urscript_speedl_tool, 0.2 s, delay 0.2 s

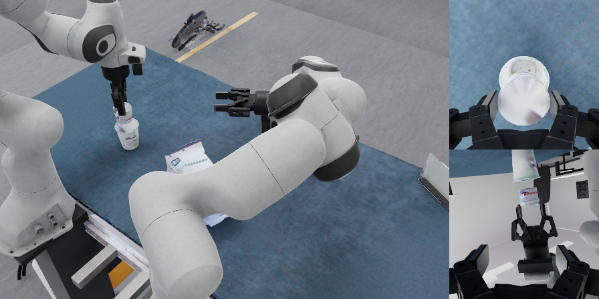R -16 793 1045, -100 1 5, -5 -16 -99, 68. L -303 801 1039, 0 100 -1, 9 0 -100, 52. Camera 963, 0 69 73, 100 0 0

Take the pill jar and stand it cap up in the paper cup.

speedl(in_tool([0.000, 0.000, 0.000, 0.00, 0.00, 0.00]), a=5) # right
rq_move(50) # right
speedl(in_tool([-0.004, 0.001, 0.092, 0.00, 0.00, 0.00]), a=5) # left
rq_move(218) # left
